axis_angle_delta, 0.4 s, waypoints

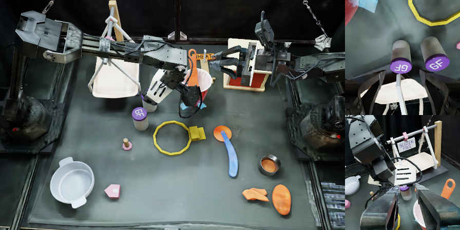R 89 -106 260, 25 96 -14, 94 -28 -20, 22. L 92 73 103, 18 37 -91, -90 44 0, 62. Camera -427 -3 812, 52 1 -85, 3 -100 0

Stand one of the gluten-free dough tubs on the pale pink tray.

right rotation: -0.37 0.28 -0.88 0.1; gripper: 2.2
left position: 0.7 1.6 -4.1; rotation: -0.50 -0.74 -0.45 0.1; gripper: 6.2
